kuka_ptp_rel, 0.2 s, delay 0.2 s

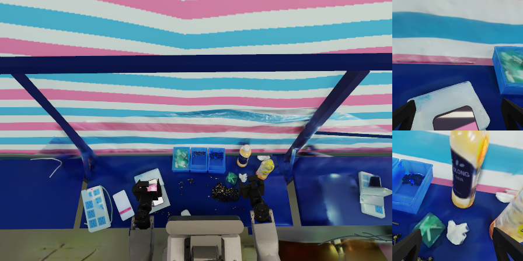R joints 29 -9 -2 126 -3 -36 6, 447 -238 135, 87 11 -49, 15 -99 6, 73. L joints -32 3 4 -126 5 27 1, 439 252 142, 92 0 -39, 1 -100 2, 89. Camera 63 20 1421, 46 0 -89, -1 -100 0

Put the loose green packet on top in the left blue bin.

R: PTP_REL {A1 -3.07, A2 -5.25, A3 2.14, A4 -1.00, A5 0.31, A6 -4.57, A7 4.35}
